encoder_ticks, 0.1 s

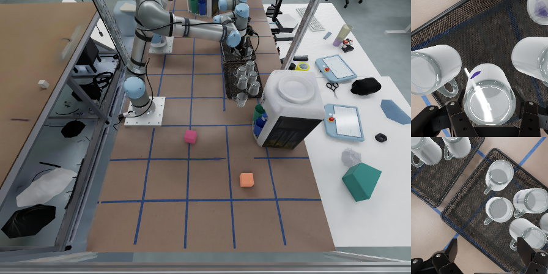R joints 105 -62 79 -113 -85 -26, 636 -40 189, 6 10 -99, 66 -75 -4, 87. L joints -82 -122 -90 -57 90 31, 674 335 79, 1 0 -100, -39 -92 0, 66. Camera 432 -1123 1004, -2 48 -88, 100 0 -2
3243,1339,2951,762,1082,1751,87,1114,663,1029,1396,3070,2396,66

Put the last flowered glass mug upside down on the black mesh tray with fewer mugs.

3245,1349,2931,793,1062,1758,87,1115,658,1025,1405,3070,2397,26
